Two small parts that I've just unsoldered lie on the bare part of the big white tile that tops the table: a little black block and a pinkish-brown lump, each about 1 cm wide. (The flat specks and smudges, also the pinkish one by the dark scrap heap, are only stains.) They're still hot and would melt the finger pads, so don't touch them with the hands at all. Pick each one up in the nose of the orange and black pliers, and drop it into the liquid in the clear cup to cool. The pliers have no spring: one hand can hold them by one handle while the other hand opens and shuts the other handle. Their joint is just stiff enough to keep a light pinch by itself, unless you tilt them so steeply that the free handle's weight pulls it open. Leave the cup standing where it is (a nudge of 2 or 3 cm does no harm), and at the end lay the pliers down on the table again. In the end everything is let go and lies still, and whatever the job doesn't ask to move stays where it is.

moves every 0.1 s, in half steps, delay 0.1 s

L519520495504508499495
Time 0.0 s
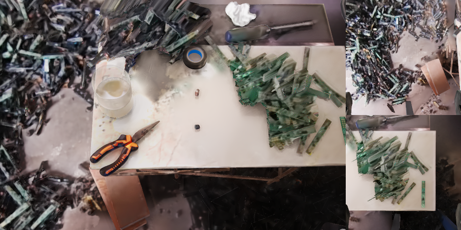C568 R582602323498589546600501504098 L407602321500588548600500500098

L539540492507518496495
L575570480512534493487
L606584472520546489489
L623598463522554488485
L627602462519556487490
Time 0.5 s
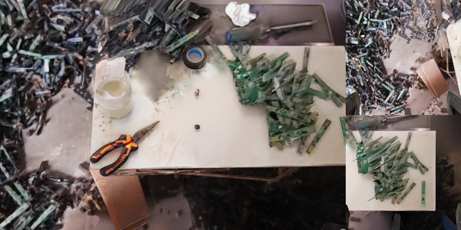C568 R582602323498589546600501504098 L420618318513583554598498480078

L627606462519558487485
L625608463517558485490
L624610459517556485485
L622608459517556487490
L621610455515556488485
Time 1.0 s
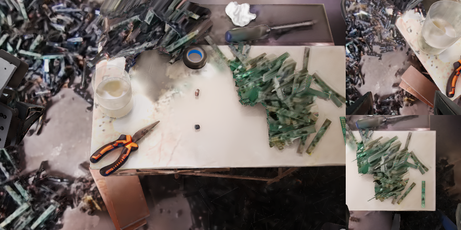C568 R582602323498589546600501504098 L446643313540572557583497444054

L617612456513554488490
L605604458510550491488
L590596457507544494492
L565574464503534497493
L548552471503528497500
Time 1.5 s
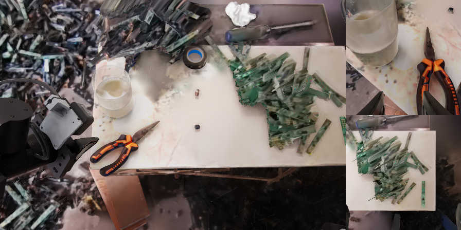C568 R582602323498589546600501504098 L467663307561563548562500421036

L528526480501518498500
L516512483499512498500
L510500489501508498500
L511498493501508498500
L509498494501508498500
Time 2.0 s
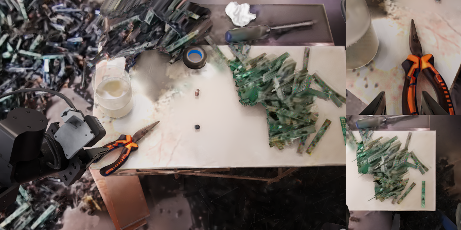C568 R582602322498589546600501504098 L469667306564563545558500419034

L509498494501508498500
L507496494501506498500
L505498495
L503500497
hold
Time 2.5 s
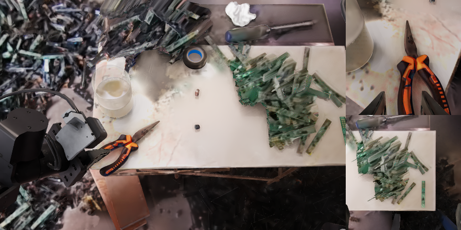C568 R582602322498589546600501504098 L470667305566562543555499417034

hold
hold
hold
L501506502
L503512503
L502514501
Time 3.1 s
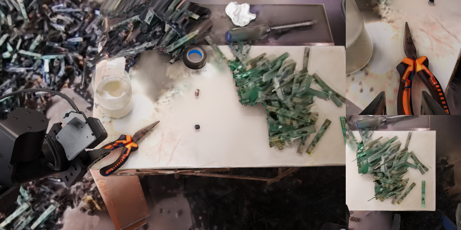C568 R582602322498589546600501504098 L471667305566561544555500416034

L502516501
L503516503501500502500
L503516503
L501518502
L501518502
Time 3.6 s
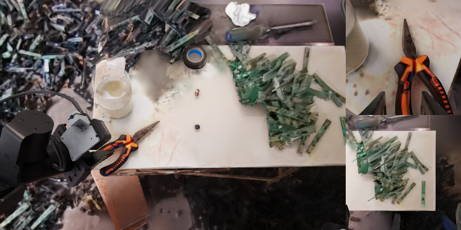C568 R582602322498589546600501504098 L472670306567561543554500416034

L499518502
L497518503
L497518505
L497518505
L497518503
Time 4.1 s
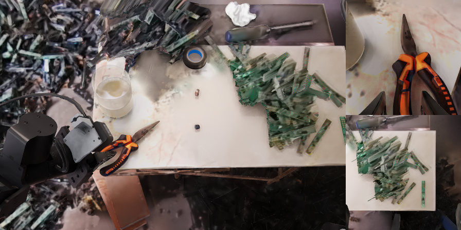C568 R582602322498589546600501504098 L472673306567561543554500416034

L497518503
L497518503
L495518503
L495516503
L492520500
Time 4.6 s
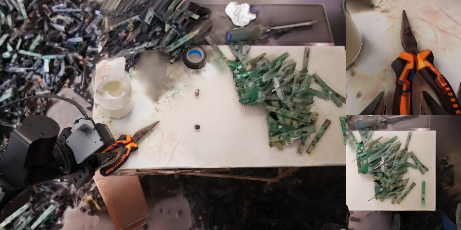C568 R582602322498589546600501504098 L473675306568559543553501415034

L491524498495498503500
L500500500500500500500
L500500500
hold
hold
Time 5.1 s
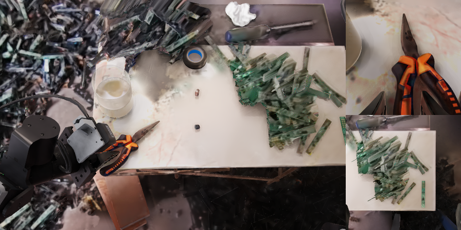C568 R582602322498589546600501504098 L474675307569558544553501415034

L498500501500500500466
L498500501500500500466
R479516497492500510494 L496488501499498502481
R459532492485500521494 L497474503497498505481
R418562487472502541485 L511448510496490507481
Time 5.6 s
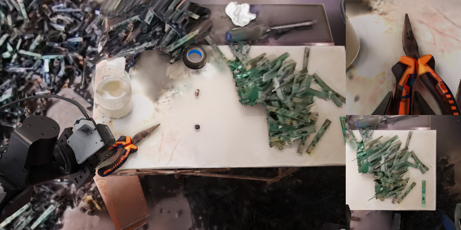C568 R580604322496590543600503504093 L473675305568561541552499415020

R388582484464504559488 L528428519498480509490
R369592481458508569482 L554420533498464507490
R360590479456510574488 L574416551499450504490
R357584482456512576482 L585418569501436502490
R356580480453512579488 L587426576501426502490
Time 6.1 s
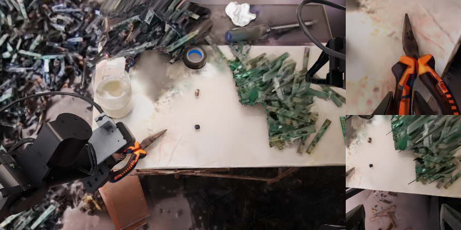C568 R558624318463591518592538498063 L482668303552575541562500421020

R356578478452512577484 L585438577498420501490
R357574476454510574489 L585440579498420499490
R363570474457510565489 L581438578500424494490
R371568472459510556494 L578438574503432489490
R391556473465508540500 L563444564507444486490
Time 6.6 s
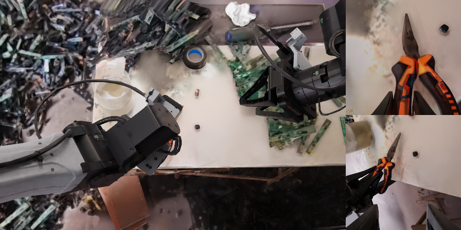C568 R533645316431572502571569484042 L497664311524584549586504449020

R412548474470508527500 L551450553509456485490
R439530481477508516500 L532458541509468487490
R459522484480506510500 L523462533511478489490
R477510490483504507500 L516464529511484489490
R486504493489502505500 L515466527512488491490
